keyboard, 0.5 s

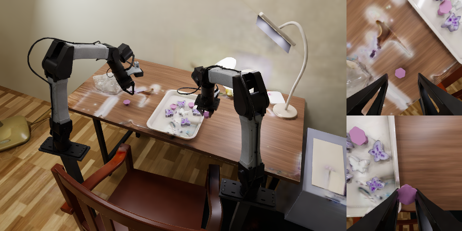R 169 785 905, 9 99 15, 92 -3 -39, 32. L -209 770 1073, 30 94 14, 45 -1 -89, 62. Camera 872, 1 66 75, 100 -2 0

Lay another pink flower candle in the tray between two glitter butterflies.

R> a38 f2 w33 e8 x10 L> a19 f16 w2 e4 l1
